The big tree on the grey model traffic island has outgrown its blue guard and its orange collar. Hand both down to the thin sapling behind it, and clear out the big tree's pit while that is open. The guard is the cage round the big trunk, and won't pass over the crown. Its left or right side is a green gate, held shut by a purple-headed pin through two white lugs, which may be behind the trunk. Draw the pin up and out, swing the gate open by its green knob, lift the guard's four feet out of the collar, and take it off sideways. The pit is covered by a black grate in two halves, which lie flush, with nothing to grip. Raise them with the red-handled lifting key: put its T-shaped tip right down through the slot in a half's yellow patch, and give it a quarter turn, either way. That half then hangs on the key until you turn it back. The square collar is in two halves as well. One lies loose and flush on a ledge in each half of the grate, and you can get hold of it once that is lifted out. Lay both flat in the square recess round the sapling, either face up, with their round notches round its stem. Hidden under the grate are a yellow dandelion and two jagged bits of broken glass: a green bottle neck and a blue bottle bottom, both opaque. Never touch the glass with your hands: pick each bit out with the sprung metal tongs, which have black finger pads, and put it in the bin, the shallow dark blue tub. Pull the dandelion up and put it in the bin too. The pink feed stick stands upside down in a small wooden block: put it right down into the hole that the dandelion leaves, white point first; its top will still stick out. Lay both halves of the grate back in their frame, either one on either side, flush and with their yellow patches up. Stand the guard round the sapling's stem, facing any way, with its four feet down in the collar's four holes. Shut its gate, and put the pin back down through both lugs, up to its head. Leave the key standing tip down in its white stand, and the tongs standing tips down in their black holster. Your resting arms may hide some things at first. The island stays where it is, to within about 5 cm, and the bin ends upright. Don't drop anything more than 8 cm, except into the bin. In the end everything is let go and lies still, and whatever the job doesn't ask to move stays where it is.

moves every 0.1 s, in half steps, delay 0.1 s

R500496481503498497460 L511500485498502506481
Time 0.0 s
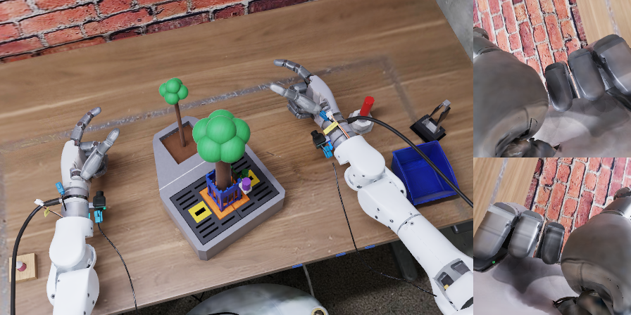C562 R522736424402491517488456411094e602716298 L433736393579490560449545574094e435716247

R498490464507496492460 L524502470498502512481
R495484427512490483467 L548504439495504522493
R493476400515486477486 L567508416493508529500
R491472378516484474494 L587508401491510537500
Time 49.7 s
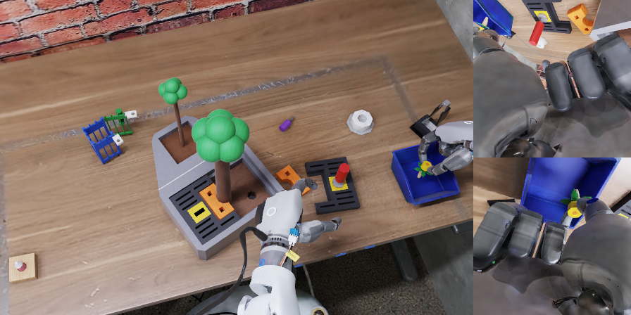C562 R606752378475593474503474403011e643683273 L548740351559577522454510588073e454722252

L543578607498500501500
L530576606
L510556585
L503538559
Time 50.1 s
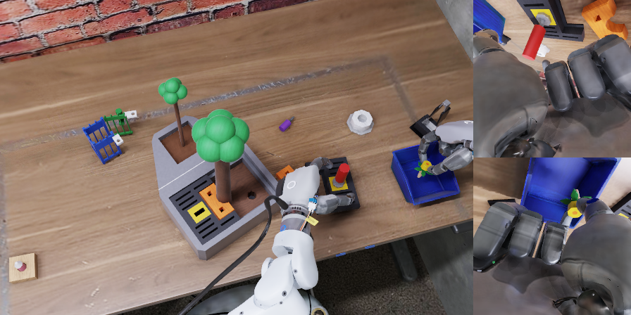C562 R606751378475593474503474403011e643683273 L555754370559578521454511588073e464722260

L499520531
L498504514
L499498504
hold
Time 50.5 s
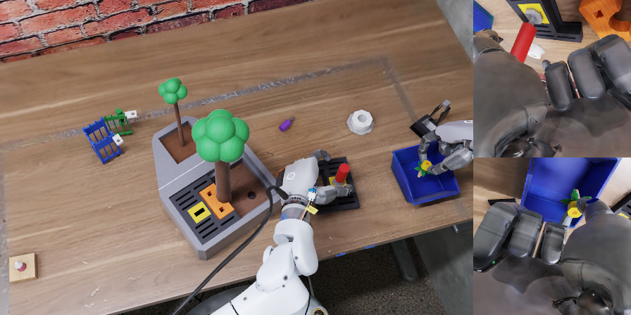C562 R606751378475593474503474403011e643683273 L555756373559578521454511588073e466721263

hold
L505504506500500500466
L510508507500502500466
L518514510500502500487
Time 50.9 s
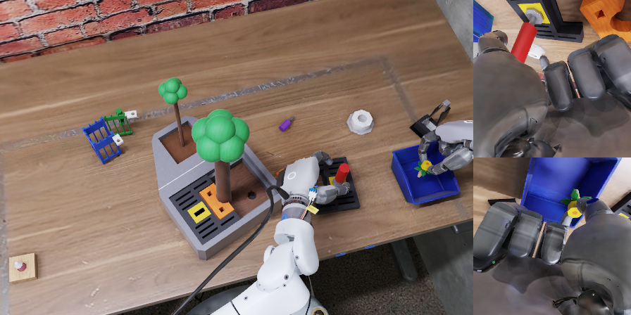C562 R606751378475593474503474403011e643683273 L556757374559578521454511588038e467721263

L519518512
L518516510
L513514506
L507508504
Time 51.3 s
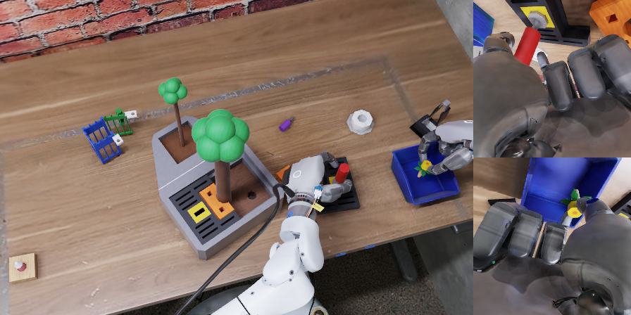C562 R606751379475593474503474403011e643683273 L559760376559578521455511588038e470720265

L504504501
hold
hold
hold
R500500500499500502532 L502500501500502500461
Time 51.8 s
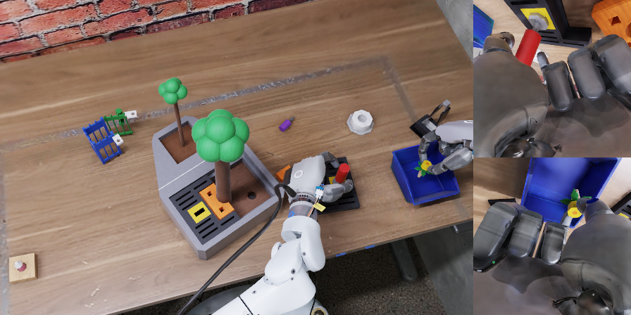C562 R606751379475593474503474403011e643683273 L560760376559578521455511588038e471720265

R500500500499500502532 L500500500498502499461
R500500500500500500522 L498500499498500499481
L498500499500500500481
L498500499500500500481
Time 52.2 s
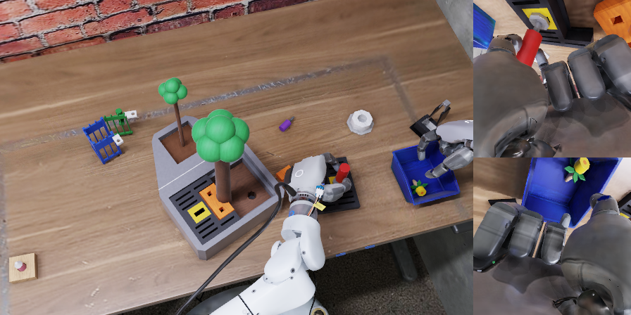C562 R607751379475593474504475403037e643683273 L560760376559578520456511589022e470720265

hold
hold
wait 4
L498502499499496502490
L496502499499492502490
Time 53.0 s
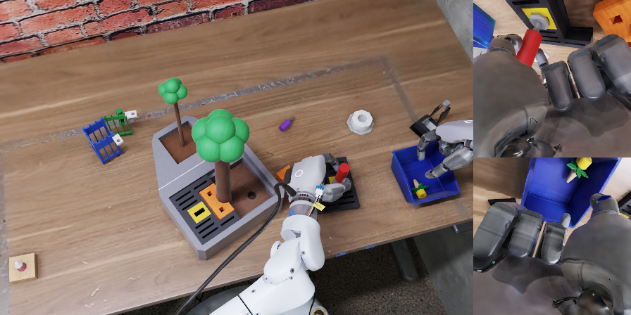C562 R607751379475593474504475403038e643683273 L560760376559578520455511588022e471720265

L499498498
L501496498
hold
hold
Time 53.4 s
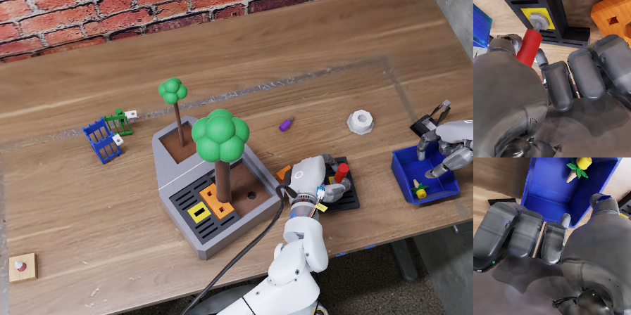C562 R607751379475593474504475403038e643683273 L559760376558579522452511587022e472720265

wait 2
L502496501
L502494501
L502488501
L500482500
L499474502
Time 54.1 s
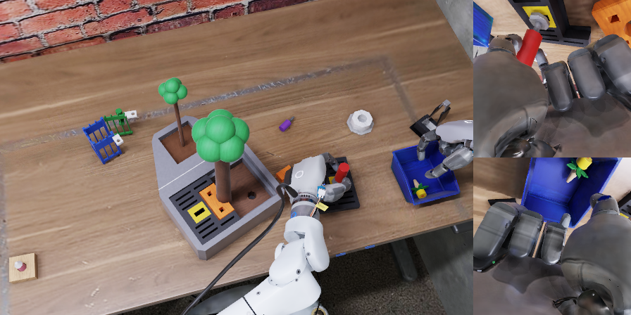C562 R607751379475593474504475403038e643683273 L560758376558579521452512587022e472720265

L499470502
L500480500
L502492501
hold
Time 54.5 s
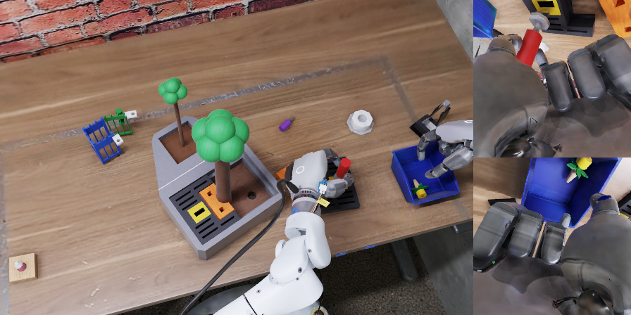C562 R607751379475593474504475403038e643683273 L560754376558578522452511587022e471720266

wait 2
L488488492
L478472483500498500490
L448452465502494501490
L429444445500492500490
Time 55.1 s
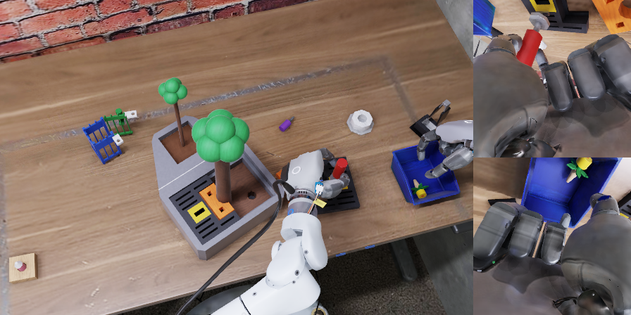C562 R607751379475593474504475403038e643683273 L554749373557579523451511586022e467721263

L412446431500488500490
L410442426501488498490
L404446423499488498490
L400450423499488498490
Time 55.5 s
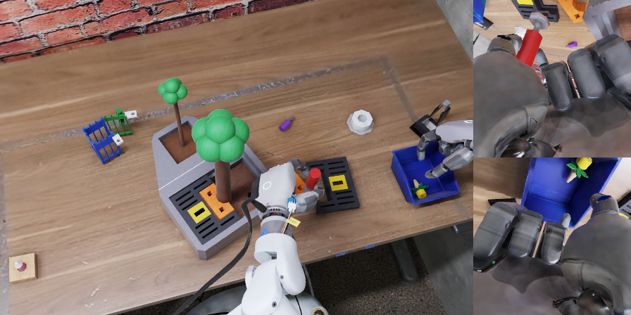C562 R607751379475593474504475403038e643683273 L535738360554579528443511581022e455722253

L395458426501486498490e447500421
L390464429501482498490e452498412
L385488438496480499490
L379502452498478499490
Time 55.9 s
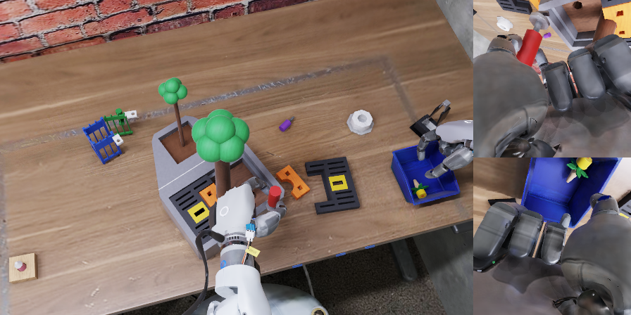C562 R607751379475593474504475403038e643683273 L514731347551579534434511575022e445721239

L367510489500474500490e483490405
L368516514498472499490e500494425
L381522535498474499490
L394528545498478499490
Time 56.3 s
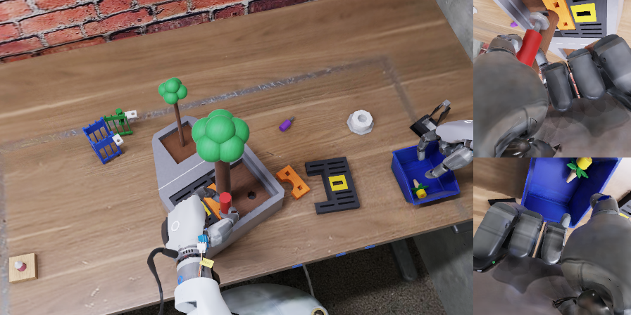C562 R607751379475593474504475403038e643683273 L490733348545579542423511562022e442720226

L434536532500486500490
L462538516499492502490
L489530501
L494512500e515504486
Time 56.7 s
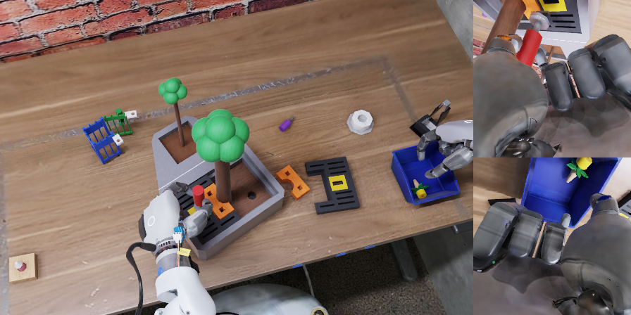C562 R607751379475593474504475403038e643683273 L481740353542579544419511558022e444720223

Le514504488
L501504498
L499504498
hold
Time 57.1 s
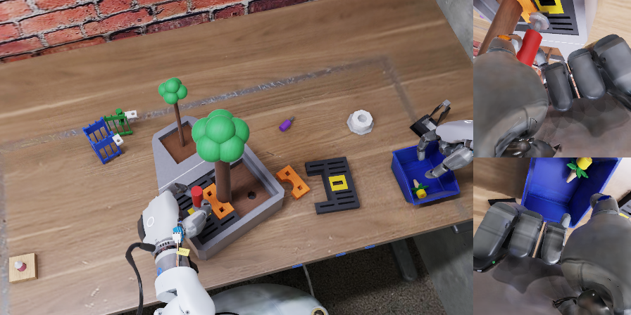C562 R607751379475593474504475403038e643683273 L481740353542579544419511557022e445721222

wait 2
L499502496502500501490
L500504494506502500490
L499512496
L495520494
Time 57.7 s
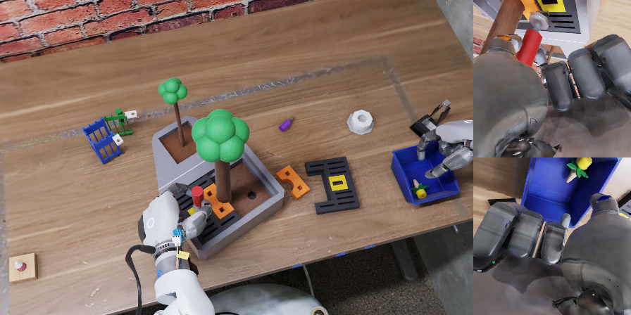C562 R607751379475593474504475403038e643683273 L481740352543578546420510559022e446720219

L497516497
L498512499
L498512499
L498514499e515504492
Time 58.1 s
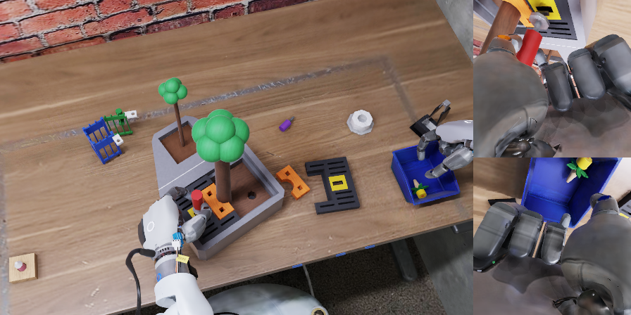C562 R607751379475593474504475403038e643683273 L481743352543578546420510559022e447720217

L500518500e517504491
L501526498
L499518498
L498508499
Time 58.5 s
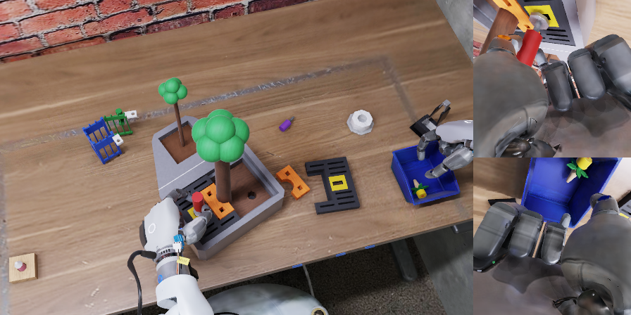C562 R607751379475593474504475403038e643683273 L481746352543578546419510559022e448720215

hold
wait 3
L500500500500512500490
L500498500498524499490
L492500498499536502490
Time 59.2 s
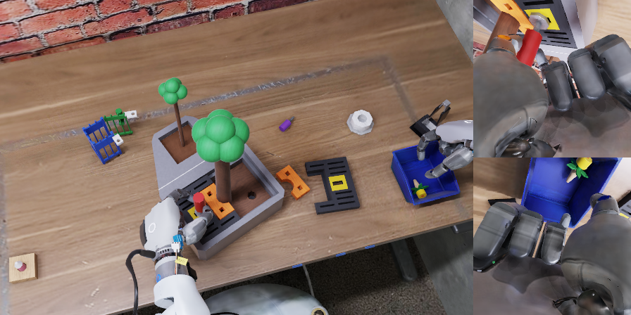C562 R607751379475593474504475403038e643683273 L481746352546578543423510563022e445719215

L492498498499544502490
L492500498499548502490
L492502500499548502490
L494502500499548502490
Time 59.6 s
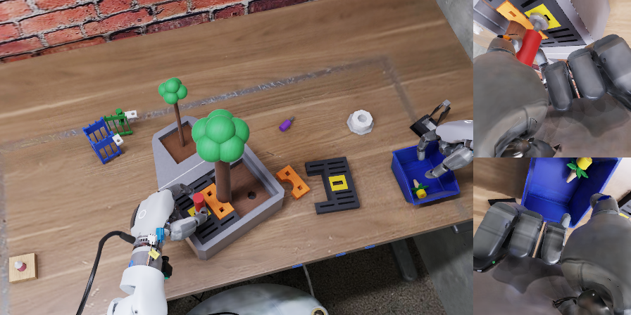C562 R607751379475593474504475403038e643683273 L481746352558578525449510586022e428709216

L494502500499548502490
L494502500499548502490
L494502500499550502490
L496502501499550502490
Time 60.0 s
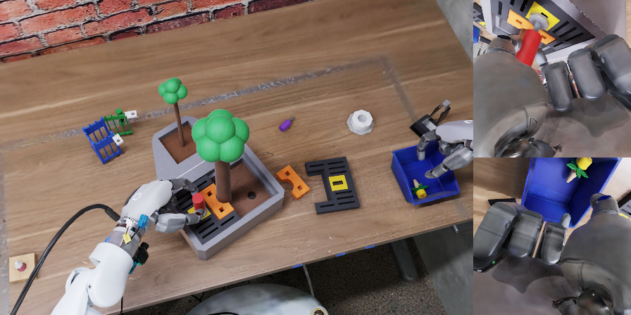C562 R607751379475593474504475403038e643683273 L481746352563578504481510598022e419703226

L498502501499548502490
L499502504499548502490
L501502504500550500490
L501502504500550500490
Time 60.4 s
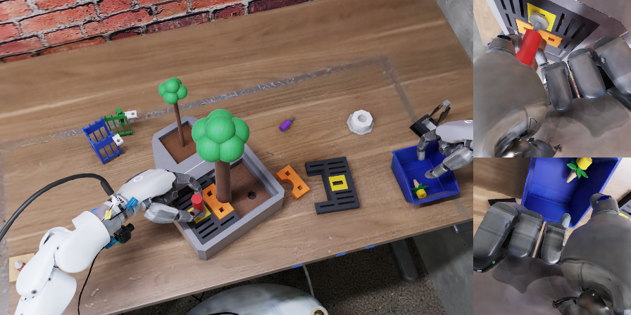C562 R607751379475593474504475403038e643683273 L480746352561578483515510598022e417701243

L501502502499550502490
L501502502501544502490
L503502503501538502490
L501502502499522502490
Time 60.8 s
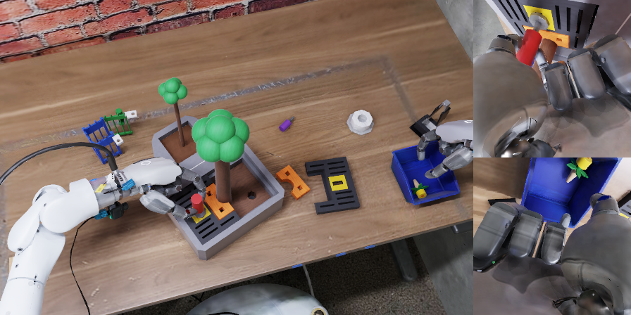C562 R607751379475593474504475403038e643683273 L480746352553578467543509590021e420700263

L501502502499508502490
hold
hold
hold
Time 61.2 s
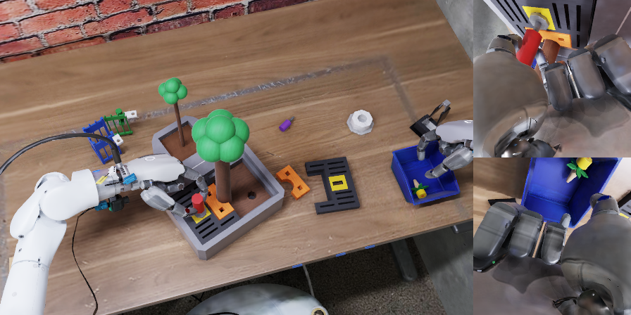C562 R607751379475593474504475403038e643683273 L480746352551578465546509588021e422699269

L500488500
L500476500
L499454498
L497438497
L473448479
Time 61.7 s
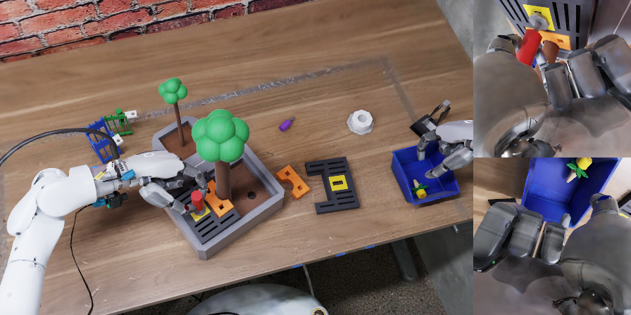C562 R607751379475593474504475403038e643683273 L480739352551578464546510588021e419697266

L450464464
L410478454499492502490
L384476454499486502490
L365494463497480503490
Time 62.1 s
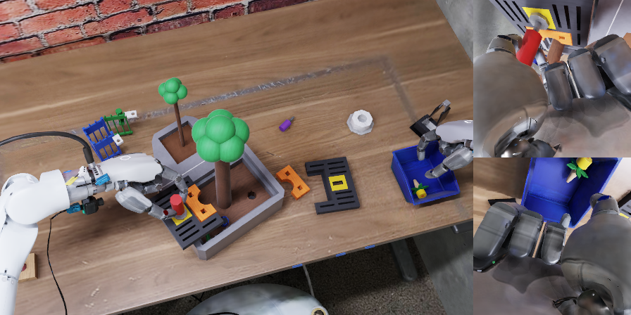C562 R607751379475593474504475403038e643683273 L464732344553578467542510590021e412693258

L366510472497476503490
L376548483497470503490
L383574492497468503490
L408588499490470505490
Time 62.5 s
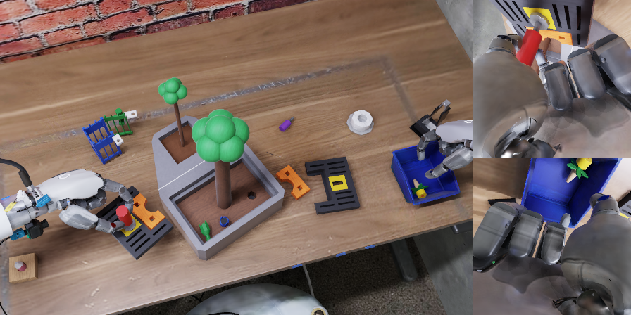C562 R607751379475593474504475403038e643683273 L440740341556579475525512596021e408690251

L428582511488472507490
L468554524478484516490
L496532528468494524490
L519496535467500526490
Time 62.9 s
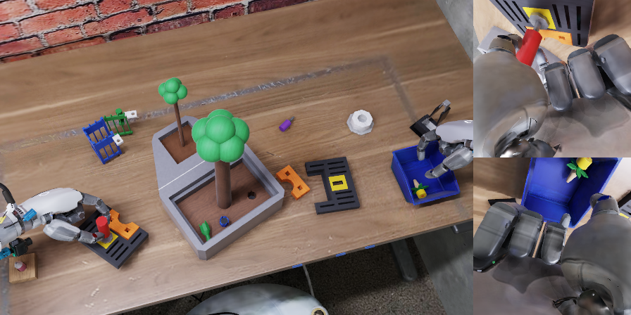C562 R607751379475593474504475403038e643683273 L431754343550581468510531595021e409690252

L521482534465502525490
L516478522476502518490
L510480516486502510490
L497490495494502506490
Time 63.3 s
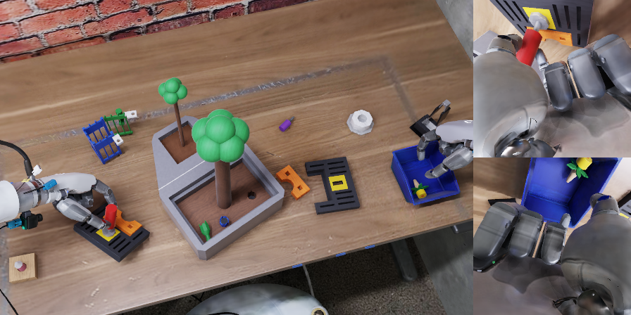C562 R607751379475593474504475403038e643683273 L433752347539579453505549587021e407687255

L490494486
L485496481
L486500479
L485498474
